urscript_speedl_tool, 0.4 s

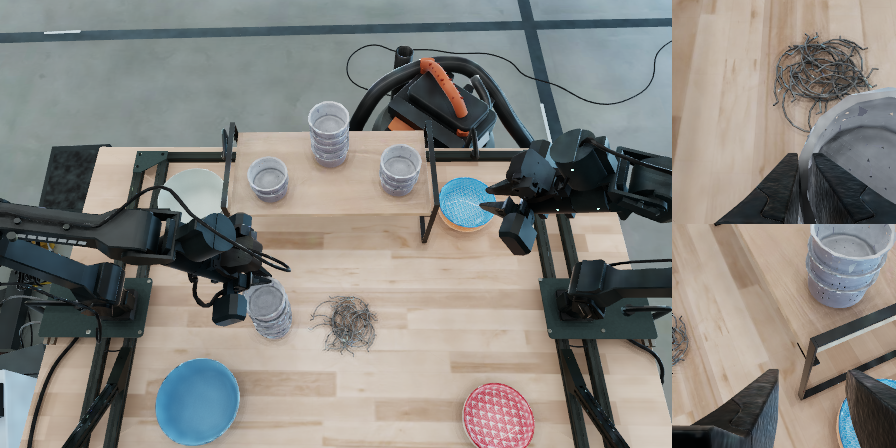R 244 733 403, -66 67 32, 43 -1 90, 27. L -141 836 303, 65 76 1, 2 0 -100, 6. Camera 1022, -2 90 44, 100 2 0

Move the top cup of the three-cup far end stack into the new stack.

speedl(in_tool([0.000, 0.000, 0.000, 0.00, 0.00, 0.00]), a=5) # right
rq_move(167) # right
speedl(in_tool([-0.024, -0.003, 0.028, 0.00, 0.00, 0.00]), a=5) # left
rq_move(255) # left
